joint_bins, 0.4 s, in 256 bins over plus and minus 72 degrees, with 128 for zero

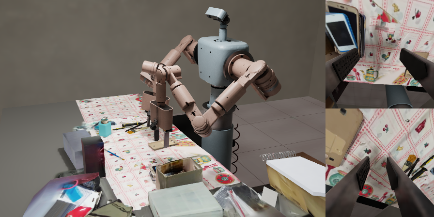R joints -40 105 44 -84 21 128 11, 373 -72 80, 13 -10 -99, 70 -70 16, 32. L joints -139 -89 143 -104 -49 126 -85, 420 224 123, 0 0 -100, 18 -98 -1, 82. Camera 937 1681 852, -32 -88 -34, -94 34 0

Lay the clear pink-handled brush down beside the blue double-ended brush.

107 119 140 98 132 139 171 100 128 128 128 128 128 128 128 255
